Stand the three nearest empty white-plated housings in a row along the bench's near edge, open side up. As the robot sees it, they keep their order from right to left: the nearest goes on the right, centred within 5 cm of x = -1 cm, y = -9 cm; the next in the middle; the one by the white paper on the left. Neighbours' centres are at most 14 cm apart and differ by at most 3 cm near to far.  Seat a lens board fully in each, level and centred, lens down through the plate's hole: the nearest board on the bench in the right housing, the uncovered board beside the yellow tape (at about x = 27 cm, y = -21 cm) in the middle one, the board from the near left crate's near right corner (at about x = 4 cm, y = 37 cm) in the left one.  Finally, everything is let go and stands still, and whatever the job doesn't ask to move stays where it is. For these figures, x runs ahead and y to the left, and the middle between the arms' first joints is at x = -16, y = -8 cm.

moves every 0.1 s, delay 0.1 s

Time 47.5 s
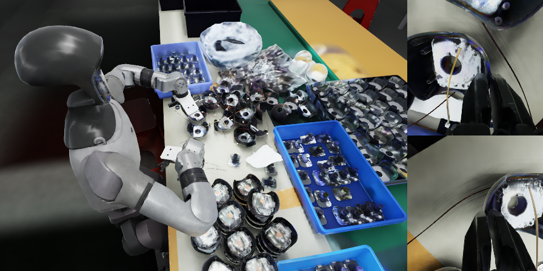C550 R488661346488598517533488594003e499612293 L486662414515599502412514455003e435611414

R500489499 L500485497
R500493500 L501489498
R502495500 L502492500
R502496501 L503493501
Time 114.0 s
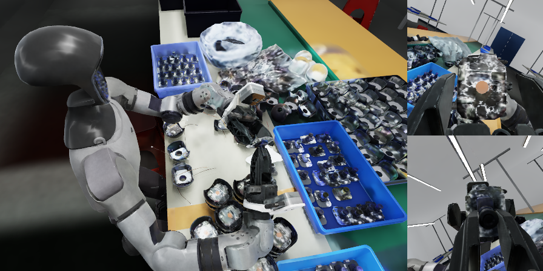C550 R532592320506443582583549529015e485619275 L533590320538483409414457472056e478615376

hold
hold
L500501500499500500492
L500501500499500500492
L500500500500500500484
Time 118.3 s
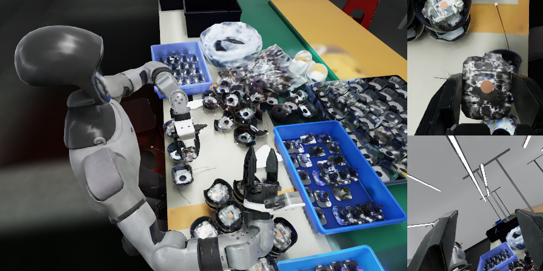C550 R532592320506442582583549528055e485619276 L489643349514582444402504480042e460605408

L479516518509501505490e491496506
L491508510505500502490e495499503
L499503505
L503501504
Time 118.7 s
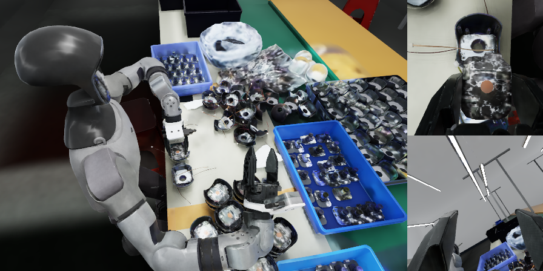C550 R532592320506442582583549528055e485619276 L481648354507588452401499484042e457603410

L504500503
L504500503
L504500503
L504500503
L504500502
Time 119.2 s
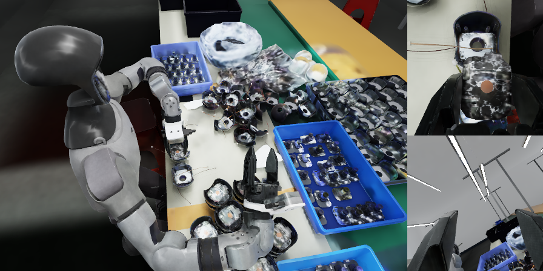C550 R532592320506442582583549528055e485619276 L481648354507588453401499484042e457603410

L503500501
hold
hold
hold
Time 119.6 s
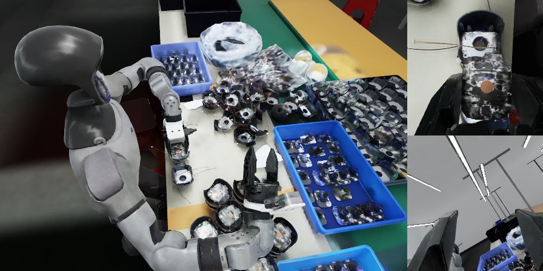C550 R532592320506442582583549528055e485619276 L482648354508588453401500483042e457603410

hold
R501501501e501500501
R505505504498501502500e502500502
R510510510495502505500e504501504
R517518516491503509500e505501507
R521525521488504512500e507502509
R524532526485505514500e508501511
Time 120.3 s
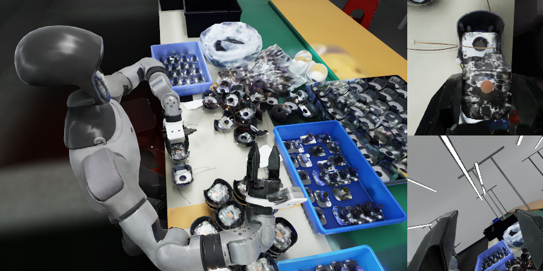C550 R536594324510447584580554524055e487619278 L482648354508588453401500483042e457603410

R525538530482506515500e509501513
R526543533478506516500e511500515
R525549535475506517500e512500518
R523555535472506517500e513498519
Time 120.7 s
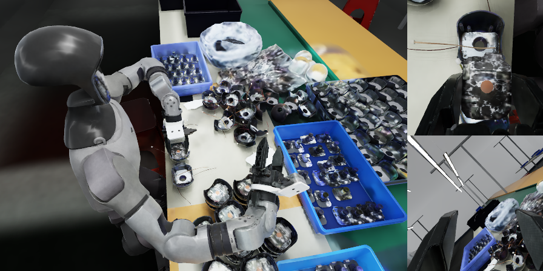C550 R544606334523468592571570507055e490619283 L482648354508588453401500483042e457603410

R519559533469505517500e513497521
R516562530467505516500e513496522
R511563526465505514500e512495523
R508563521462505512500e512493523
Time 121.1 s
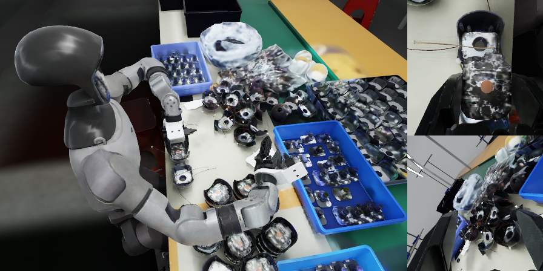C550 R550623347531506595556579476055e495618290 L482648354508588453401500483042e457603410

R505559515461504509500e511492524
R503555507459504507500e511490525
R502551499459504505500e509490524
R502543492459504502500e508489524
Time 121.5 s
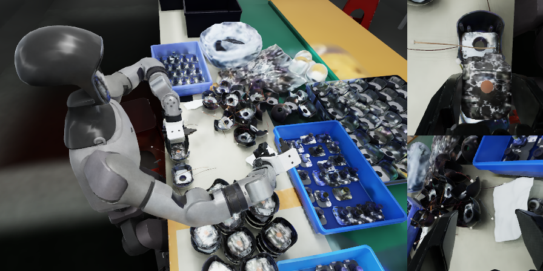C550 R552641352533549581547565441055e499615299 L482648354508588453401500483042e457603410

R502535487460503499500e507488523
R503527482461503497500e505488522
R504518479463503496500e504487521
R505511478466502495500e503488519
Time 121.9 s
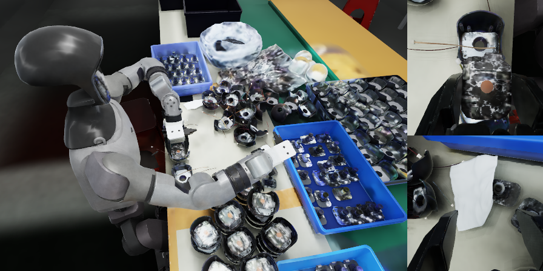C550 R553651350536579551545533417055e501612306 L482648354508588453401500483042e457603410

R506505477469502494500e502489517
R506501478473502494500e501491514
R506498481477502494500e501492511
R505496485482501495500e500494508
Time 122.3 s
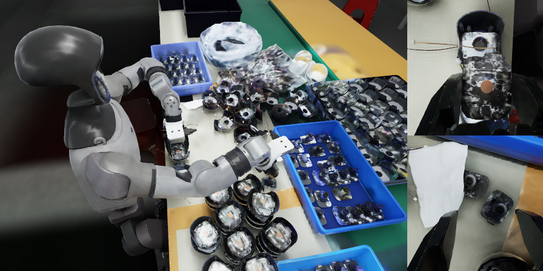C550 R554652344542588523545502410055e502608312 L482648354508588453401500483042e457603410

R504497489488500496500e500496506
R502498493493500497500e500498503
R502498496496500498500
R501498499
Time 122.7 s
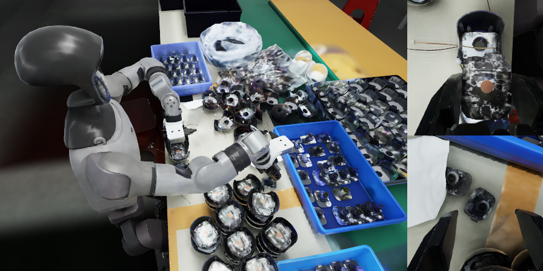C550 R555652341545589512543490411055e502607314 L482648354508588453401500483042e457603410

R501498499
R501498499
R501498499
hold
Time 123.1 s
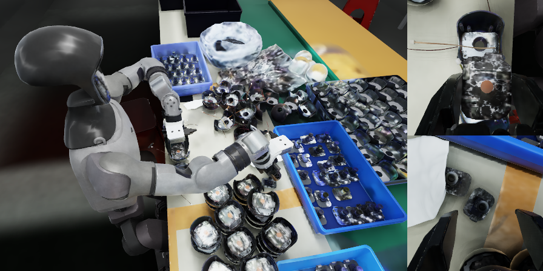C550 R555652341545588511544489411055e502607314 L482648354508588453401500483042e457603410

hold
hold
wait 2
R502504500500500500492 L501501495
R503507500500500500492 L503503489
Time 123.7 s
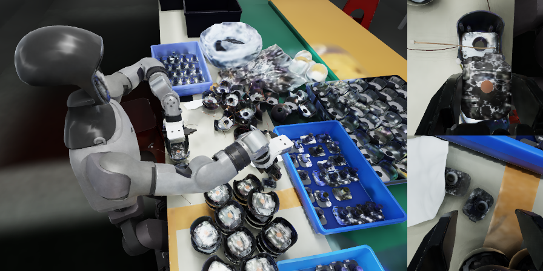C550 R555651341545589510544488411054e502607314 L482648354508588453401500483042e458604410

R504510500499500499491 L504503485
R503509501499500499495 L504503487
R502510502500499499484 L503505489
R502509501500499499486 L503507489
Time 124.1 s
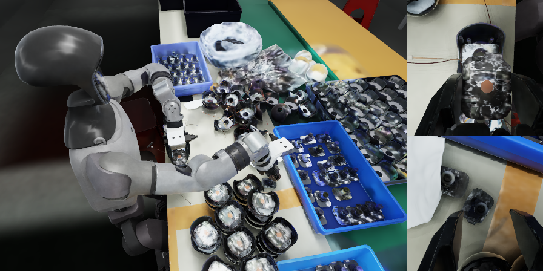C550 R556654340545589510544488411042e502606315 L483649349508588453401500484042e462607407

R502510502500499499492 L503509487
R501512501 L502510488
R501512500 L502509489
R502508500 L501507492
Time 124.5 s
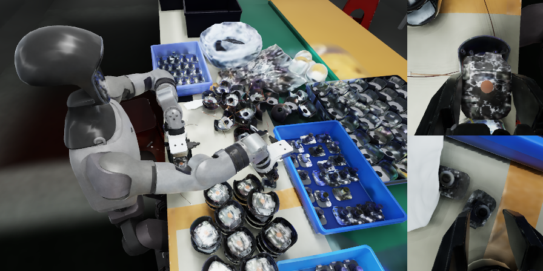C550 R557657341545588510544488411031e502607316 L484652344509588453401501483042e466610403

R502508501 L500508493
R502509502 L500510494
R501510501 L500510494e503502496
R501507500 L501506496e502499498
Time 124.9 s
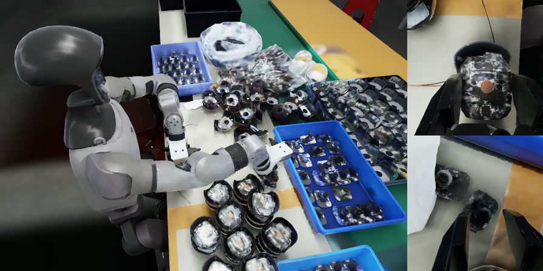C550 R557660341546588510544488411031e501606318 L484655342507588453401499483042e467612400

R501507500e498496509 L500504498
R500509500 L499503499
R500507502 L499504499
R499504503 L500505499
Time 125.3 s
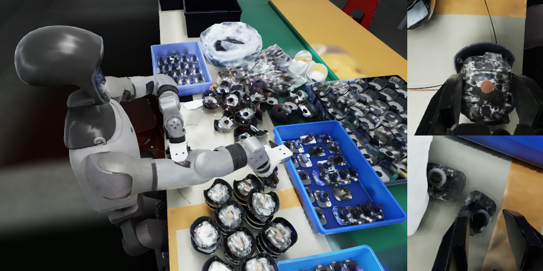C550 R558662340546588510544487411031e501605320 L485657341508588453402500483042e468612400

R500502501 L501506500
L500506500
L500506499
L500505500
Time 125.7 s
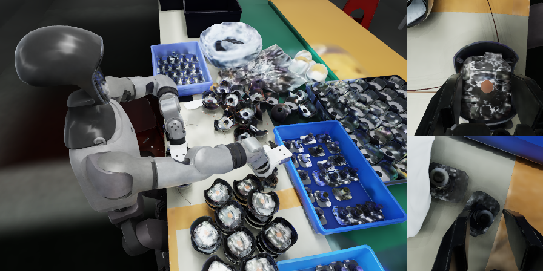C550 R558663340546588510543488411031e501605321 L485659341508588453402500482042e467613400

L500503500
L499503499
L500503500
L500504500
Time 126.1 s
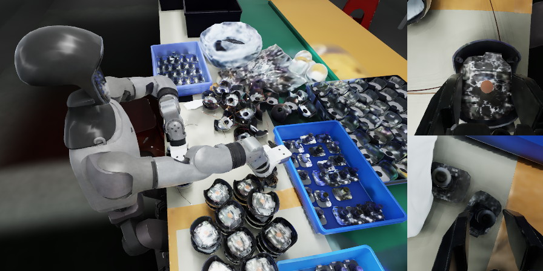C550 R558663341546588511544488411031e501605322 L485660342508588454402500482042e467614400

L500504500
L500504500
L500504500
L500504500
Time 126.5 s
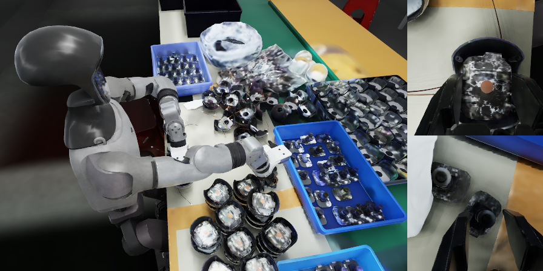C550 R558663341546588511544488411031e501605322 L485662342508588454402500482042e467614400

L500504500
L500504500
L499504499
L499502499
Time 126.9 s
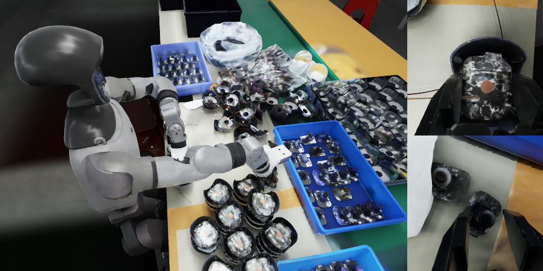C550 R558663341546588511544488411031e501605322 L485663342508588454402500482042e466615400

hold
hold
hold
R500500500500500500492 L499500499499500500514
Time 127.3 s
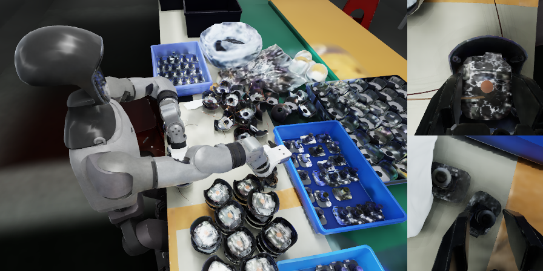C550 R558663341546588511544488411031e501605322 L485664342508588454402500482042e466615400

R499500500500500501492 L500500499499500500508
R500500500500500501484 L500499499
R500500500500500500485
R500501500500500500487
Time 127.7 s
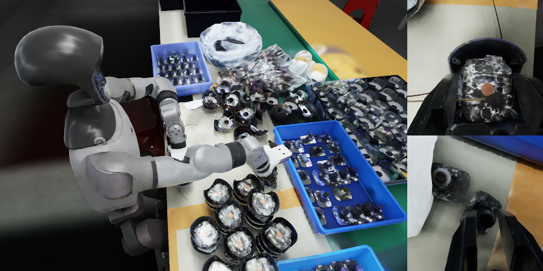C550 R558663341546588511544488411018e501604322 L485664341508588453402500482049e466615400

R500501500500500500489
R500501500500500500493
R500501500500501500493
R500495500500501500493 L500494501
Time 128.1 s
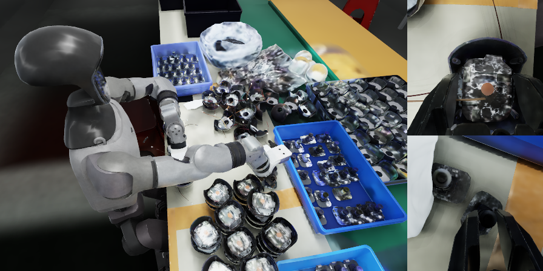C550 R558663341546588511544488411016e501604322 L485664341508588453402500482049e466615400

R500489501 L500489502
R500484501 L499485503
R502481501 L499485502
R501486504 L499490501
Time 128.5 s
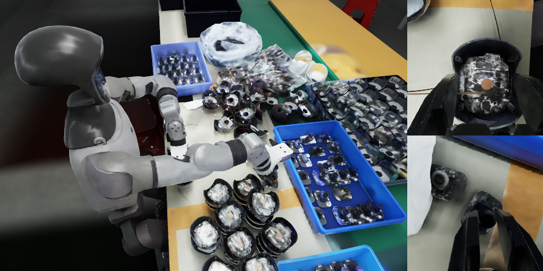C550 R558659340546588508543485411016e501603322 L485660342508588453402500482049e466613401

R499488505e502496496 L499492500500500501507
R499487505e501492501 L500492501500500501507
R501483503 L500491502500500500505
R501481504 L500491502
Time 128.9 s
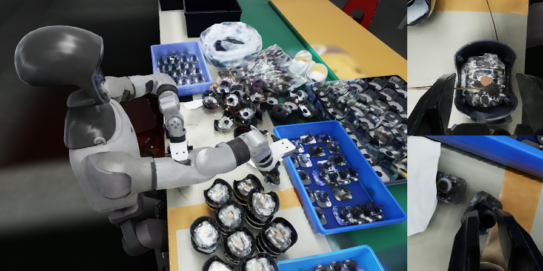C550 R559655341547588509544486411016e502602319 L485657343508588453402500483056e467612401

R500485501 L499492501
R500490499 L500495500
R500491503e500494504 L500498500
R501493504
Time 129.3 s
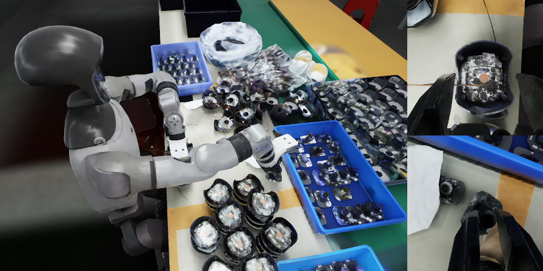C550 R559651341547588508544485411016e502600319 L485655343508588453401500483056e467610401

R500496502e499495504
R500498500
R500498502
R500498501e499498503
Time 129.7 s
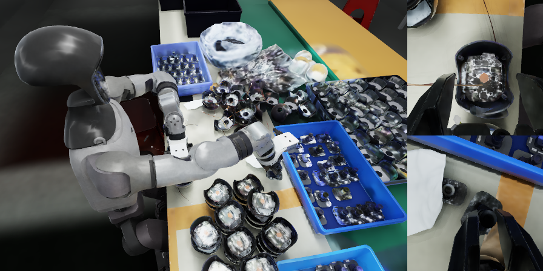C550 R559649342547588509544486411016e502599320 L485655343508588453401500483056e467610401

hold
Re499499504
Re499499505
Re499499505
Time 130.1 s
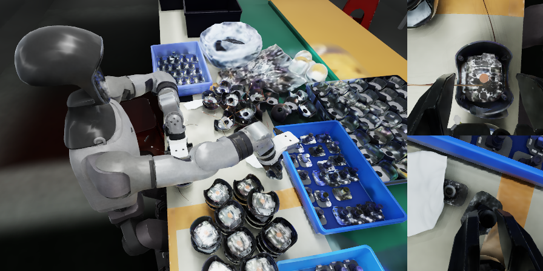C550 R559649342547588510544487411016e503599319 L485655343508588453401500483056e467610401

Re499499505
Re499498505
Re499498505
Re499498505
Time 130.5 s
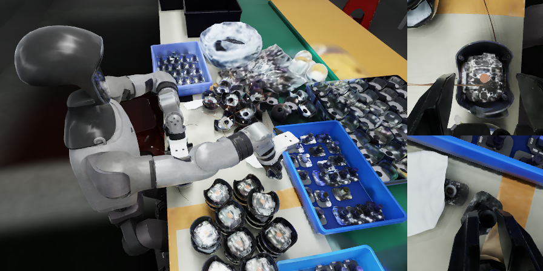C550 R559649342546588510543487411016e503599319 L485655343508588453402500483056e467610401

Re498498506
Re499498506
Re499498506
Re498498506
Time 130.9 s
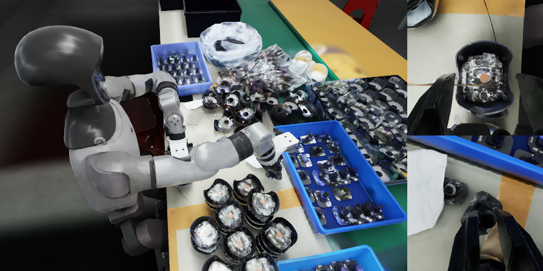C550 R559649342546588510544487411016e503599319 L485655343508588453402500483056e467610401

R501500503501499500490e499497505
R501503509506498500490e499501502
R501508516513496501490e500508495
R500509526521494501490e501516487
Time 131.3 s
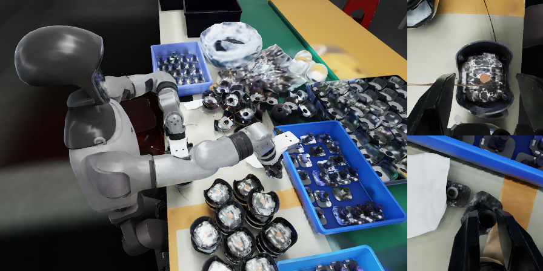C550 R559650343546588514545491411016e502599319 L485655343508588453402500483056e467610401

R500506532528492499490e501521481
R501498535534492496490e500526474
R501485536540491494490e497527469
R499470536545490491490e494527469
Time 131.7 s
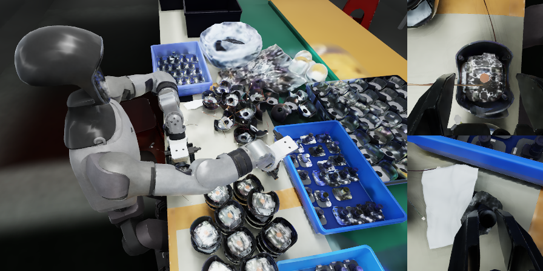C550 R559654351544578544551518416016e502607312 L485655343508588453402500483056e467610401

R497457525547490488490e490528466
R496442512548491483490e486528463
R492428498547491479490e482526462
R485419485545491474490e478523462
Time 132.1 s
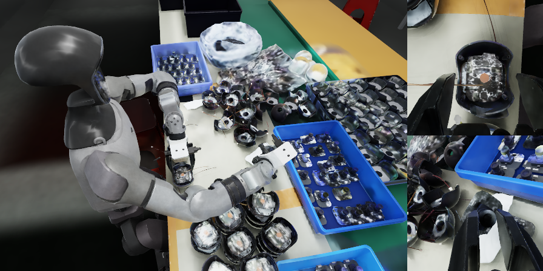C550 R558644356545540580563549440016e498617299 L485655343508588453402500483056e467610401

R477414472541491470490e475519462
R467414463537492468490e473515463
R457417458532492466490e472510465
R449423457527491466490e472506468
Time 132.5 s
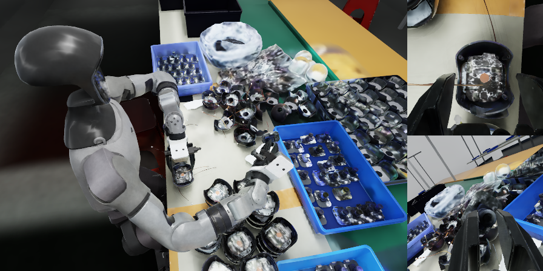C550 R549620347540487591583546470016e489623286 L485655343508588453402500483056e467610401

R444432460522491466490e473503472
R443443464518491469490e475500476
R446454468514492472490e478498479
R453464474511493477490e482497483
